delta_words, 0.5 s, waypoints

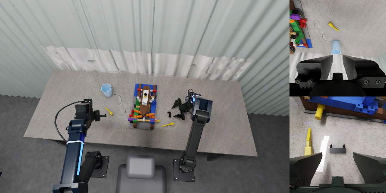R 223 1121 465, -61 79 -3, -6 -1 100, 69. L -301 863 347, -5 82 57, -100 -1 -8, 23. Camera 1173, 0 88 47, 100 0 0

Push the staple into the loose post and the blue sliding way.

R left 12 down 38 near 1 tipaway 0 open 1 L up 1 tipaway 0 open 1
